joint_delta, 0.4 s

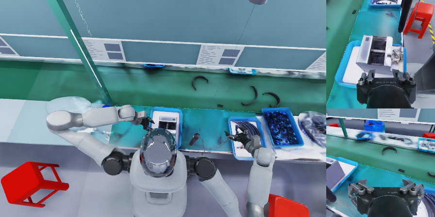R joints -142 49 110 120 54 -31 -49, 296 -472 283, 76 30 -58, 35 -93 -2, 102. L joints 121 29 -73 -132 -74 33 21, 309 57 206, 8 -53 -84, -100 -9 -3, 52. Camera -150 -18 1402, 46 1 -89, 5 -100 1

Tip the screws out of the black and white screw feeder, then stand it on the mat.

L464642499524409503479499
